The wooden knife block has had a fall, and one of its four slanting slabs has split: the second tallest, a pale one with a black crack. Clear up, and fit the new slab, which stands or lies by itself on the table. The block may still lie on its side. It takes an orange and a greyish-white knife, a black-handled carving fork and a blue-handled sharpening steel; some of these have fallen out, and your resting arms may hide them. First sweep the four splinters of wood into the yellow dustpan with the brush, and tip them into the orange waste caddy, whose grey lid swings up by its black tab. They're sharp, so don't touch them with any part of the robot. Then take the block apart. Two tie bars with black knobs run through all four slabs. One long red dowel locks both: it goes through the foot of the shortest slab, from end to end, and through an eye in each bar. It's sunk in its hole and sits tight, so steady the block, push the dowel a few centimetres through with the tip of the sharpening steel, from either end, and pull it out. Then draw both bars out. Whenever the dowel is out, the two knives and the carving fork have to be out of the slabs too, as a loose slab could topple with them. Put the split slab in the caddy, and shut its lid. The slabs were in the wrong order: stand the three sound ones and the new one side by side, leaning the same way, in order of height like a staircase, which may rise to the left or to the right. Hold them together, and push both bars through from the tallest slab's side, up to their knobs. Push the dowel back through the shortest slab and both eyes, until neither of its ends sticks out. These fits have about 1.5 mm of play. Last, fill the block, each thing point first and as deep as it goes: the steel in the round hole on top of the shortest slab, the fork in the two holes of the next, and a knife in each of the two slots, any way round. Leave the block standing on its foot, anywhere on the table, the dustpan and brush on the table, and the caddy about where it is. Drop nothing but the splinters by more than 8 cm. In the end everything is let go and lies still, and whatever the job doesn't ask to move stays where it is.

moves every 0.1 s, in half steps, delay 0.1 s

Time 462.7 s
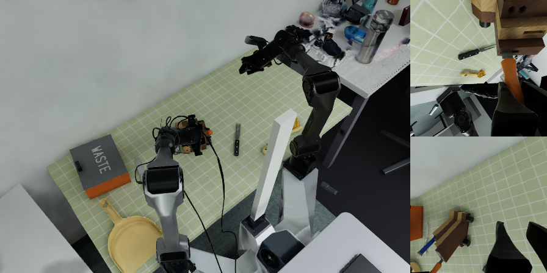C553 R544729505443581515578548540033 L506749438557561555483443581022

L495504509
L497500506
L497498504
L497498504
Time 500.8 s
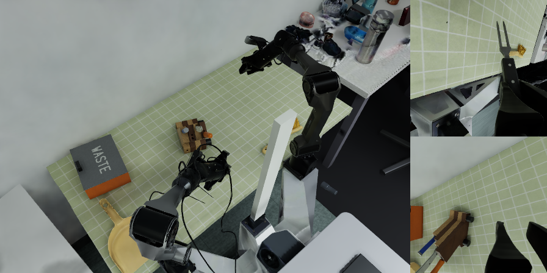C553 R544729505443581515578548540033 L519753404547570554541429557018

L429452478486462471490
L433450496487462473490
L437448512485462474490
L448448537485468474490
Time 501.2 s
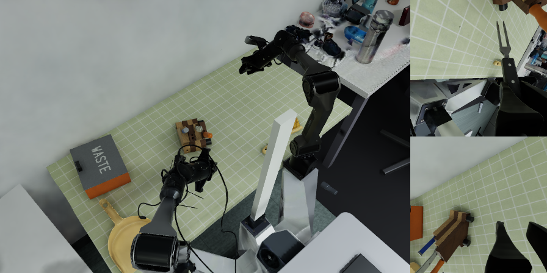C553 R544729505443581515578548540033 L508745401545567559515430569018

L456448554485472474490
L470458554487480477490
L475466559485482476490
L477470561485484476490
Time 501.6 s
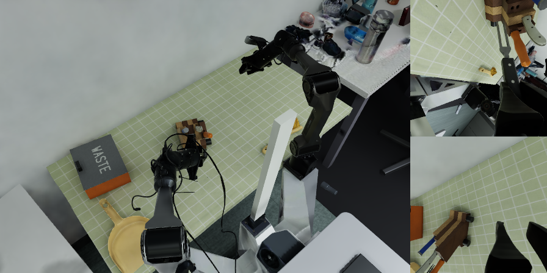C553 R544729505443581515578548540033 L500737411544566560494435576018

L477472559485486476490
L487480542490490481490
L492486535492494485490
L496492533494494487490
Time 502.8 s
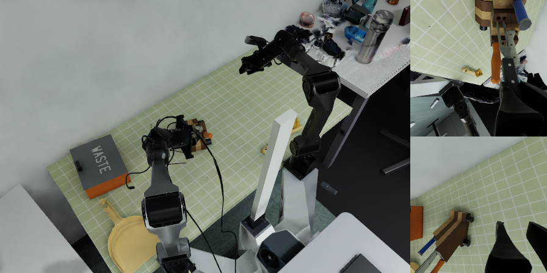C553 R544729505443581515578548540033 L496734425548566558478445581018

L502504516
L501500512
L503496508
L503494506
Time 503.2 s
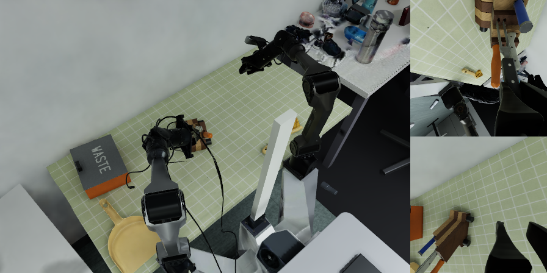C553 R544729505443581515578548540033 L496736426549566558478445581018

L503494506
L503496506
L503496506
L503496506
L503496506
L503496506
L502496504
L502496504
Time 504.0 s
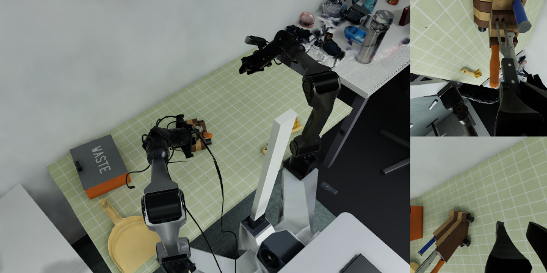C553 R544729505443581515578548540033 L496735427549565559477445580018

hold
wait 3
L502502502
L502506504
L501508506
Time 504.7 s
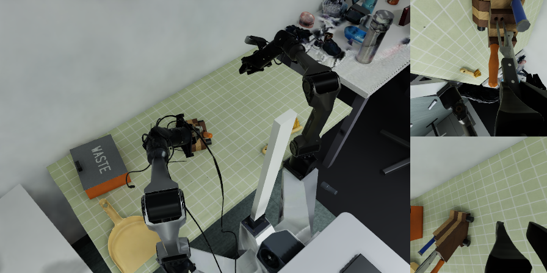C553 R544729505443581515578548540033 L496735427549565559477444580018

L501510506
L500508504
L500504502
hold
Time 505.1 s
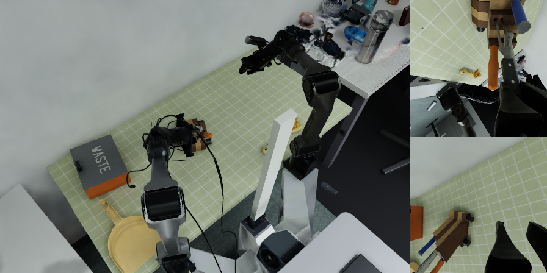C553 R544729505443581515578548540033 L496736428549564559477444580018

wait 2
L500504498
L500506498498500502490
L498508500
L498510502
L496510502
L498510502
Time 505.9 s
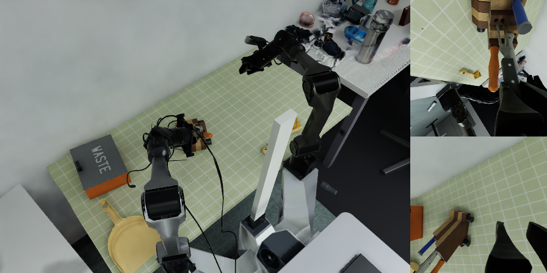C553 R544729505443581515578548540033 L496737429549565559477444580018

L498510504
L497512506
L497514508
L497514508
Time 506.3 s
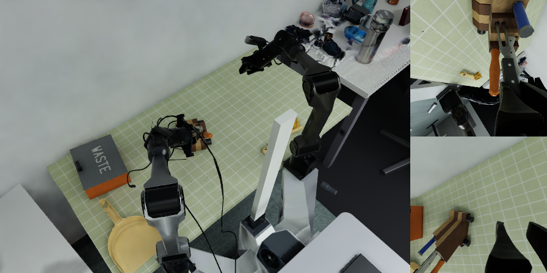C553 R544729505443581515578548540033 L496739430548565558478445580018

L499508506
L498504502
hold
hold
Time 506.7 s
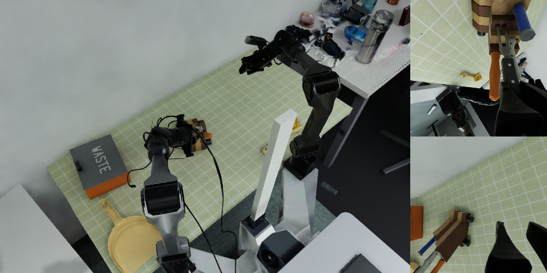C553 R544729505443581515578548540033 L496740431548565558478444580018

hold
L498510504
L497518510
L496524515
L494526515
L494526515
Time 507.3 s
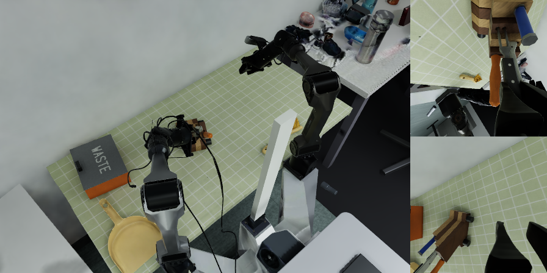C553 R544729505443581515578548540033 L496742432548565558478444580018

L494526515
L494526515
L494524515
L495518509
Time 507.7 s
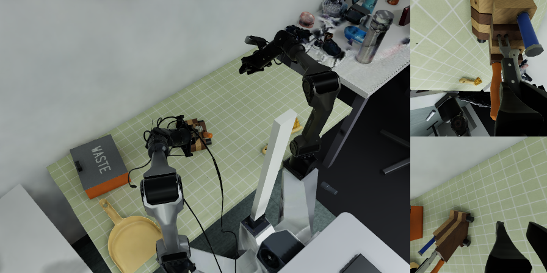C553 R544729505443581515578548540033 L495747435548565559478444580018

L495514507
L495514507
L495514507
L495514509
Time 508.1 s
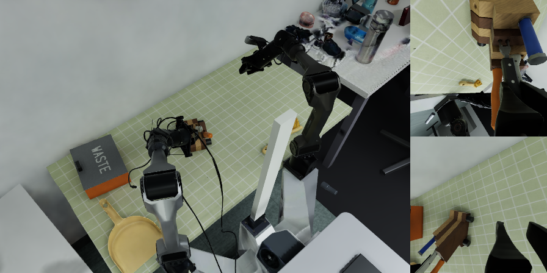C553 R544729505443581515578548540033 L494749437548565559478444580018

L495514509
L495512507
L497506504
L496502502
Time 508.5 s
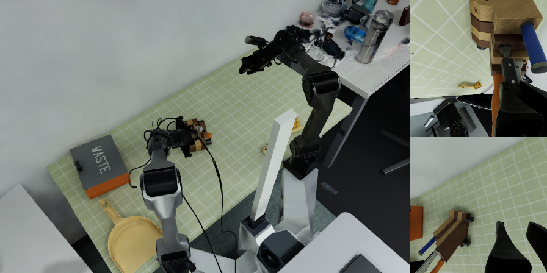C553 R544729505443581515578548540033 L494751438548565559478444580018

hold
hold
hold
L498498498500500498514
L498500498500502498513
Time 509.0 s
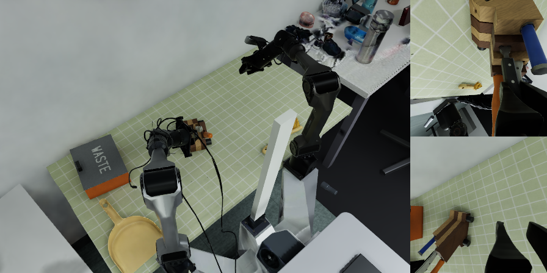C553 R544729505443581515578548540033 L494752438548565559478444580019

L500500498500502498509
hold
L503502496
L502502496
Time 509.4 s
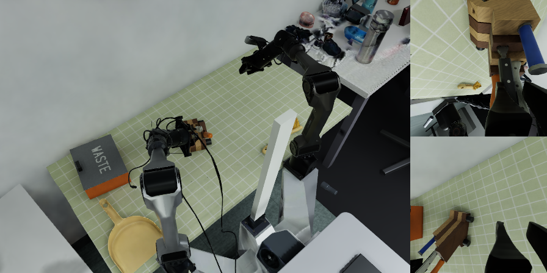C553 R544729505443581515578548540033 L494751439548565559478444580029

L502502496
L502502496
L502502496
L502502496
L502502496
L502502498
hold
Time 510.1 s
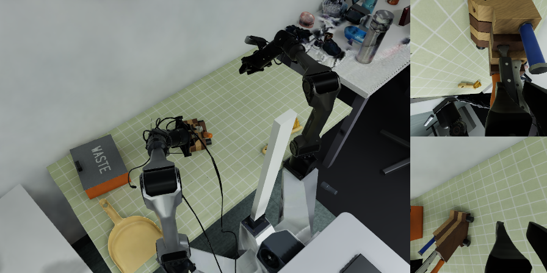C553 R544729505443581515578548540033 L494751438549565559478444580029

hold
hold
L502504498
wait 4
L486486484
L474470467
L462448452
L457430443
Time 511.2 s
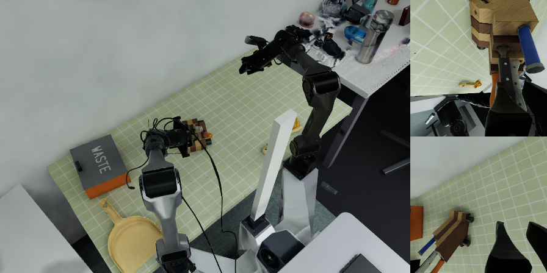C553 R544729505443581515578548540033 L491749436549565558478445580029

L454412437
L452400435
L466424456
L485458474
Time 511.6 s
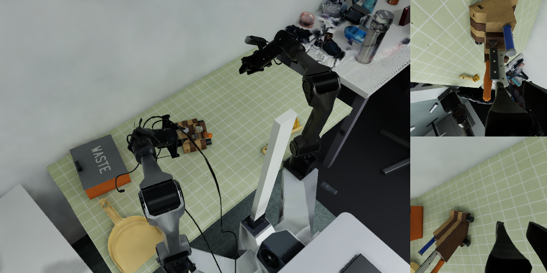C553 R544729505443581515578548540033 L483736427549564559477445580029

L497484488
L499490494
L500490496
L500490496
